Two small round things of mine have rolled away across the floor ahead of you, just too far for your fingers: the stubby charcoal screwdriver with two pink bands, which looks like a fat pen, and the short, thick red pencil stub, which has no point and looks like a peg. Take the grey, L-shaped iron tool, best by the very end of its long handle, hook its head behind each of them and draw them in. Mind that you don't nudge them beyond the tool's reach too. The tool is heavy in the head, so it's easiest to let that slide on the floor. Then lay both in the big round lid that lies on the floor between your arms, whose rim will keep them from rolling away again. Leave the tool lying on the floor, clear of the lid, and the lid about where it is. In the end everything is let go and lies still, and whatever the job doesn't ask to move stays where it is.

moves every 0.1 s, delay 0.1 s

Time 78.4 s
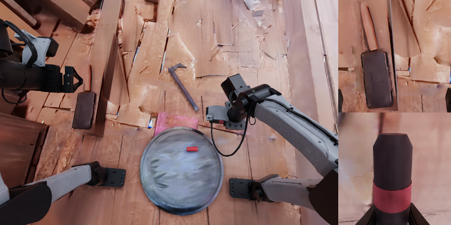C571 R554662294502600503508496600027 L418603312504589546600500490098

R477495473
R470495467
R479495477
R480495477501503501500
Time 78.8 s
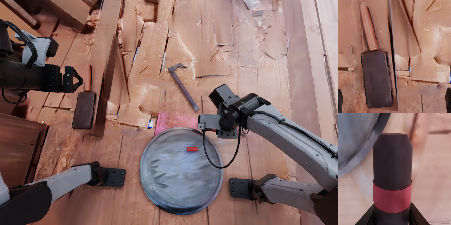C571 R546662286502600503508497600027 L418603312504589546600500490098

R477496473500503501500
R471496466
R480495477501503502500
R480495477500504502500
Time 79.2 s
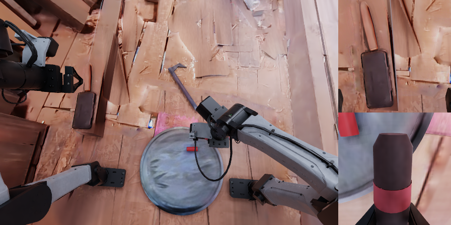C571 R538662278503600502508498600027 L418603312504589546600500490098

R477495473500503502500
R470496466499502503500
R479496476500502503500
R479497476499503503500
